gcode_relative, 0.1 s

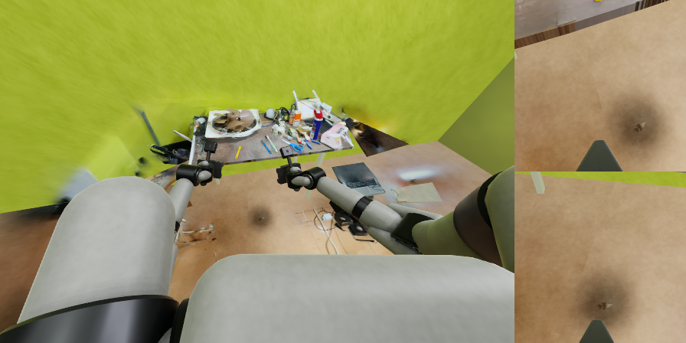R 603 -45 144, 74 27 -61, 34 -94 -1, 0. L 613 240 161, 77 -16 -62, -20 -98 0, 0. Base. Camera 63 59 702, 69 1 -72, 1 -100 0

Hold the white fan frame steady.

M100 (base) 4.8 0.8 0.0
